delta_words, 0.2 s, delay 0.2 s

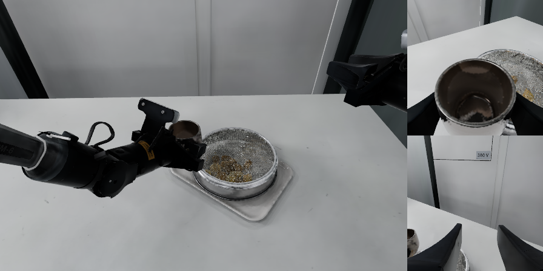R 229 192 397, -49 5 87, 87 1 49, 40. L -46 374 419, 50 43 75, 83 0 -55, 74. Camera 488, -1 65 76, 100 2 0

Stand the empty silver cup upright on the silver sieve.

R right 0 tipaway 0 open 1 L right 57 up 20 away 11 tipaway 1 cw 4 tipright 1 close 19
